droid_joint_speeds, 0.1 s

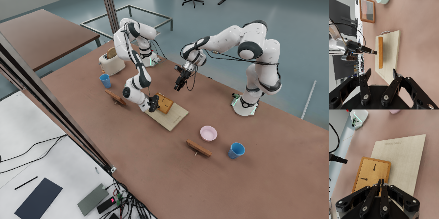R joints 10 57 38 -80 3 112 -62, 429 -24 62, -54 26 -80, 84 24 -49, 7. L joints -34 24 -50 -131 85 113 -51, 245 22 133, 77 -4 -64, -64 -1 -77, 74. Camera 1017 493 1056, -48 -37 -80, -60 80 -1

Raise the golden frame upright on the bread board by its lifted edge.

[-0.01, -0.02, 0.00, -0.04, -0.01, 0.03, 0.02, 1.00, -0.19, 0.24, 0.32, 0.09, 0.40, -0.21, -0.19, 0.17]
